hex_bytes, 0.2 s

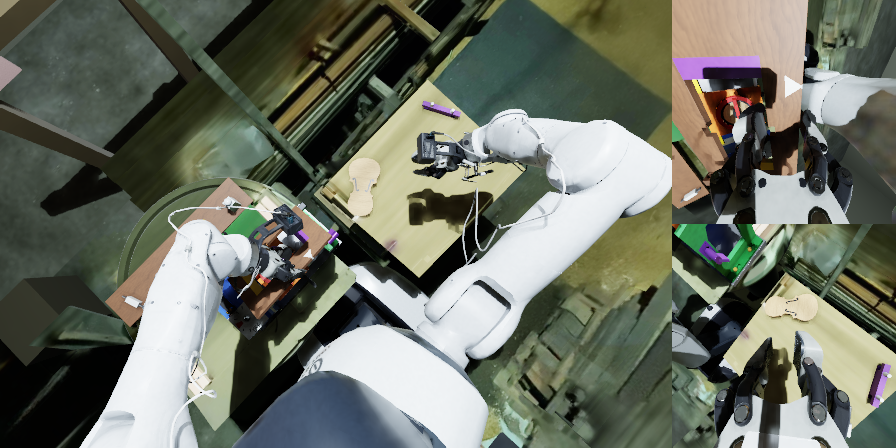R 223 894 251, -70 71 -8, 2 13 99, 28. L -95 797 -16, 54 84 -12, 64 -50 -58, 45. Camera 1132, 0 99 10, 100 0 0

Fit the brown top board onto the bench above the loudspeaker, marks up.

6E189F79676C76E7DBC3D7F27F68008097F0803FFF
